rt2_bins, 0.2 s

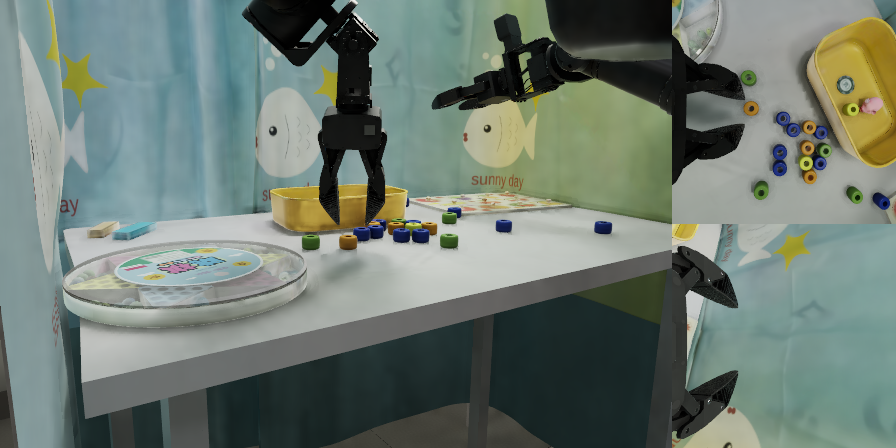R 591 -225 219, 94 15 -29, 16 -99 -1, 92. L 299 206 51, 21 -14 -97, -57 -82 -1, 37. Camera -363 626 194, 84 -50 -19, -51 -86 0

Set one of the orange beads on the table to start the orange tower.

0 128 128 128 128 128 128 0 136 127 120 128 128 128 152
